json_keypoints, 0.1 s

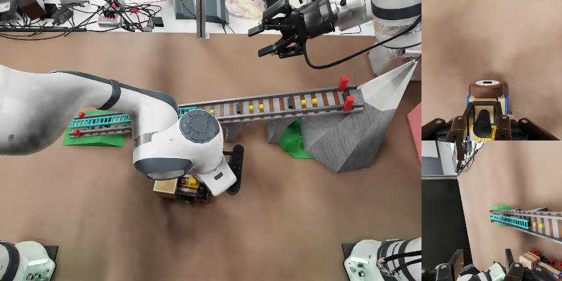R 482 -131 415, 6 84 -55, -15 -53 -83, 58. L 224 -11 118, 2 -5 -100, -99 15 -2, 31. Camera -1 -5 847, 45 -3 -89, 0 -100 3
{"right": {"points": [474.6, -230.9, 480.1, 487.5, -109.9, 447.0, 476.0, -151.4, 382.3]}, "left": {"points": [221.7, -5.7, 238.2, 198.3, -7.3, 117.8, 248.7, -14.9, 118.9]}}

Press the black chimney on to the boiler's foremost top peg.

{"right": {"points": [474.9, -231.0, 480.0, 487.7, -110.0, 446.8, 476.3, -151.4, 382.2]}, "left": {"points": [222.5, -2.4, 223.2, 212.0, -4.2, 103.3, 231.8, -7.2, 103.3]}}
